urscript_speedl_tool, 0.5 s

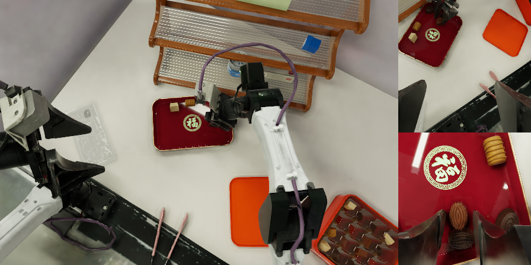R 41 734 252, -70 70 13, 18 0 98, 34. L -193 442 96, 84 44 33, 46 -24 -85, 86. Camera 761, 0 96 27, 100 0 0

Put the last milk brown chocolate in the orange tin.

speedl(in_tool([0.001, -0.001, 0.002, -0.01, 0.00, -0.01]), a=5) # right
rq_move(207) # right
speedl(in_tool([0.000, 0.000, 0.000, 0.00, 0.00, 0.00]), a=5) # left
rq_move(0) # left
